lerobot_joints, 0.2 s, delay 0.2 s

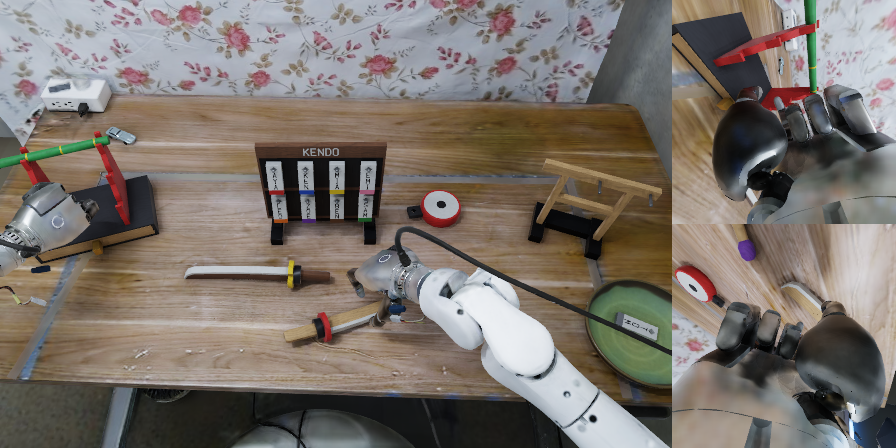R joints -58 -48 -26 -130 -55 -6 47, 427 -89 62, -8 27 -96, -95 -31 -1, 43, tips 28 -132 248, 28 -186 247, 29 -143 144, 51 -138 138, 63 -148 117. L joints 67 75 12 -91 90 1 20, 588 452 122, 71 41 -57, 66 -68 33, 27, tips -44 150 229, -41 187 228, -14 157 133, 6 160 130, 24 168 117. Camera 32 -28 877, 57 0 -82, -1 -100 0
{"right_j1.pos": -57.8, "right_j2.pos": -48.2, "right_j3.pos": -25.8, "right_j4.pos": -129.7, "right_j5.pos": -55.1, "right_j6.pos": -5.9, "right_j7.pos": 46.8, "right_grip.pos": 45, "right_thumb_x.pos": 28.0, "right_thumb_y.pos": -132.3, "right_thumb_z.pos": 247.8, "right_index_x.pos": 28.1, "right_index_y.pos": -185.9, "right_index_z.pos": 246.7, "right_middle_x.pos": 28.6, "right_middle_y.pos": -142.8, "right_middle_z.pos": 144.4, "right_ring_x.pos": 50.8, "right_ring_y.pos": -138.5, "right_ring_z.pos": 137.7, "right_little_x.pos": 63.4, "right_little_y.pos": -148.2, "right_little_z.pos": 117.0, "left_j1.pos": 67.1, "left_j2.pos": 74.6, "left_j3.pos": 11.7, "left_j4.pos": -91.2, "left_j5.pos": 90.2, "left_j6.pos": 0.8, "left_j7.pos": 20.4, "left_grip.pos": 29, "left_thumb_x.pos": -43.8, "left_thumb_y.pos": 150.4, "left_thumb_z.pos": 229.0, "left_index_x.pos": -41.3, "left_index_y.pos": 186.9, "left_index_z.pos": 228.3, "left_middle_x.pos": -14.1, "left_middle_y.pos": 157.5, "left_middle_z.pos": 133.1, "left_ring_x.pos": 5.5, "left_ring_y.pos": 159.9, "left_ring_z.pos": 130.3, "left_little_x.pos": 23.5, "left_little_y.pos": 168.2, "left_little_z.pos": 116.8}

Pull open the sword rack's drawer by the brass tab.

{"right_j1.pos": -56.3, "right_j2.pos": -47.1, "right_j3.pos": -26.4, "right_j4.pos": -128.1, "right_j5.pos": -54.2, "right_j6.pos": -5.5, "right_j7.pos": 47.3, "right_grip.pos": 48, "right_thumb_x.pos": 28.0, "right_thumb_y.pos": -132.5, "right_thumb_z.pos": 247.8, "right_index_x.pos": 28.2, "right_index_y.pos": -185.7, "right_index_z.pos": 246.7, "right_middle_x.pos": 28.6, "right_middle_y.pos": -142.8, "right_middle_z.pos": 144.4, "right_ring_x.pos": 50.8, "right_ring_y.pos": -138.5, "right_ring_z.pos": 137.7, "right_little_x.pos": 63.3, "right_little_y.pos": -148.3, "right_little_z.pos": 117.0, "left_j1.pos": 63.4, "left_j2.pos": 72.7, "left_j3.pos": 15.6, "left_j4.pos": -86.0, "left_j5.pos": 106.8, "left_j6.pos": -2.2, "left_j7.pos": 30.8, "left_grip.pos": 32, "left_thumb_x.pos": -43.3, "left_thumb_y.pos": 151.3, "left_thumb_z.pos": 228.6, "left_index_x.pos": -41.1, "left_index_y.pos": 186.1, "left_index_z.pos": 228.1, "left_middle_x.pos": -14.1, "left_middle_y.pos": 157.5, "left_middle_z.pos": 133.1, "left_ring_x.pos": 5.5, "left_ring_y.pos": 159.9, "left_ring_z.pos": 130.3, "left_little_x.pos": 23.5, "left_little_y.pos": 168.2, "left_little_z.pos": 116.8}
